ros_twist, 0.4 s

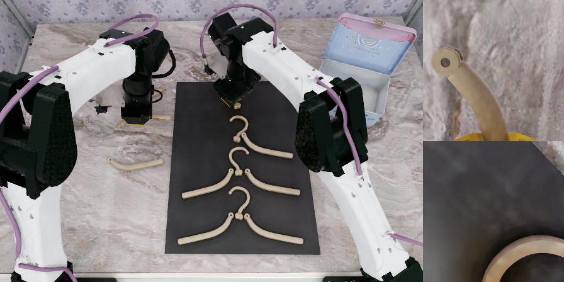R 466 -42 16, 10 7 -99, 67 -74 2, 7. L 400 200 43, 3 25 -97, 100 7 5, 11. Camera 1 -1 704, 44 2 -90, 0 -100 -2

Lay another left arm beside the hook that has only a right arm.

right_twist: {linear: {x: 0.001, y: 0.001, z: 0.000}, angular: {x: 0.01, y: -0.01, z: 0.01}}
right_gripper: {position: 0.020}
left_twist: {linear: {x: -0.042, y: -0.119, z: 0.037}, angular: {x: -0.18, y: -0.08, z: -0.30}}
left_gripper: {position: 0.000}
